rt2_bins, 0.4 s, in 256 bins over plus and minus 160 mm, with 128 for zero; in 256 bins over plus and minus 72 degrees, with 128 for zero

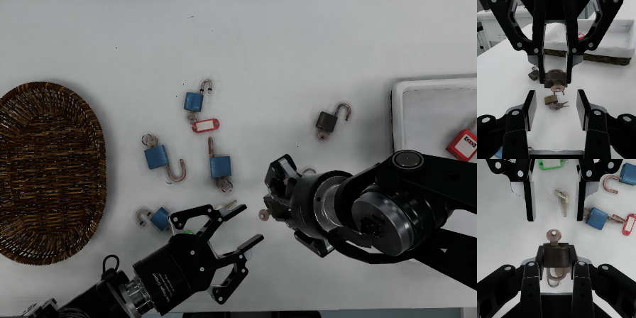R 312 -40 123, 0 33 -94, 86 48 17, 31. L 285 5 126, 51 -80 -31, -86 -48 -17, 47. Camera 311 5 703, 12 2 -99, 1 -100 -2

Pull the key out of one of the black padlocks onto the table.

0 129 129 129 129 128 129 255 135 116 124 128 128 128 245
